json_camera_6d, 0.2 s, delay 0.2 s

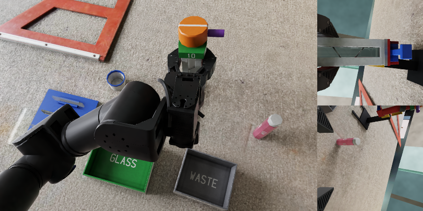R 446 165 475, -16 -56 81, 97 -25 3, 101. L 85 -128 593, 23 -68 70, -97 -11 21, 52. Camera 761, 0 -41 -91
{"right": {"position": [0.446, 0.165, 0.475], "rotation": [-0.186, -0.790, -0.584, 0.969, -0.247, 0.025], "gripper": 0.101}, "left": {"position": [0.085, -0.128, 0.593], "rotation": [0.069, 0.728, 0.682, -0.972, -0.106, 0.211], "gripper": 0.052}}

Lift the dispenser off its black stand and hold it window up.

{"right": {"position": [0.408, 0.073, 0.510], "rotation": [-0.398, -0.513, -0.760, 0.860, -0.498, -0.114], "gripper": 0.080}, "left": {"position": [0.098, -0.131, 0.591], "rotation": [0.419, 0.833, 0.360, -0.830, 0.191, 0.525], "gripper": 0.038}}
